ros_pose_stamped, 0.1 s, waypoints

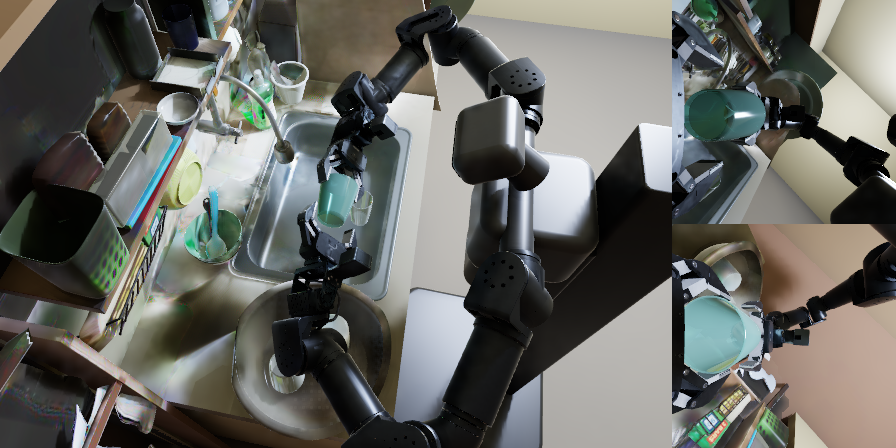R 361 9 439, 0 100 -1, 70 0 71, 85. L 360 63 443, 0 -100 -1, -71 0 -70, 107. Camera 237 624 1336, 11 -51 -85, -98 -21 0
right_pose: {position: {x: 0.3608, y: 0.0092, z: 0.4391}, orientation: {x: -0.270, y: -0.657, z: -0.652, w: 0.265}}
right_gripper: {position: 0.0854}
left_pose: {position: {x: 0.3597, y: 0.0625, z: 0.4430}, orientation: {x: 0.274, y: -0.654, z: 0.651, w: 0.270}}
left_gripper: {position: 0.1066}

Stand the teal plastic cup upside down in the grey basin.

right_pose: {position: {x: 0.3606, y: 0.0109, z: 0.4432}, orientation: {x: -0.266, y: -0.659, z: -0.653, w: 0.264}}
right_gripper: {position: 0.0695}
left_pose: {position: {x: 0.3592, y: 0.0612, z: 0.4451}, orientation: {x: 0.273, y: -0.656, z: 0.651, w: 0.266}}
left_gripper: {position: 0.1062}
